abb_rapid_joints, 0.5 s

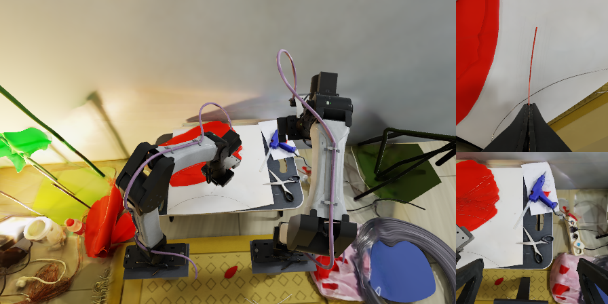R joints -13 73 90 -79 -7 -12, 270 -248 321, 47 3 -88, 3 -100 -1, 90. L joints -42 104 69 -55 0 1, 240 -4 77, 1 -1 -100, -67 -74 0, 0. Camera -180 -35 902, 56 -1 -83, -4 -100 -2
T_ROB_R: MoveAbsJ [-12.5,73.4,90.1,-79.5,-7.2,-12.5], vmax, fine, tool0;
T_ROB_R: g_MoveTo 89.6;
T_ROB_L: MoveAbsJ [-41.7,103.8,69.0,-54.6,0.1,0.7], vmax, fine, tool0;
T_ROB_L: g_MoveTo 0.0;

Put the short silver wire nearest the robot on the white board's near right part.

T_ROB_L: MoveAbsJ [-50.4,114.8,79.0,-54.9,-0.1,18.8], vmax, fine, tool0;
